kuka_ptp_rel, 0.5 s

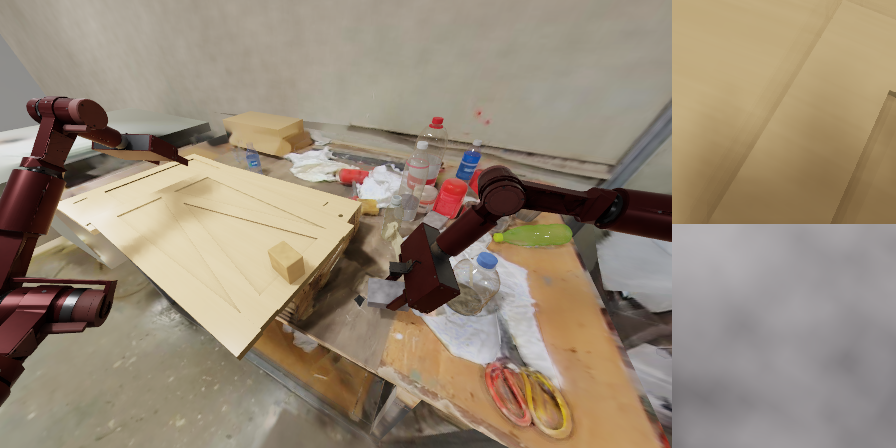R joints 32 56 -6 -100 105 65 -19, 511 -133 76, 5 40 -92, 99 -13 0, 63. L joints -13 71 -69 -52 -29 79 -1, 906 551 222, 74 -4 -67, -6 -100 0, 91. Base. Camera 220 1 529, 77 0 -64, 0 -100 0

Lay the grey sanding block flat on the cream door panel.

R: PTP_REL {A1 6.12, A2 10.81, A3 5.12, A4 11.39, A5 4.02, A6 6.42, A7 7.73}
R: GRIP(56.7)
L: GRIP(91.8)
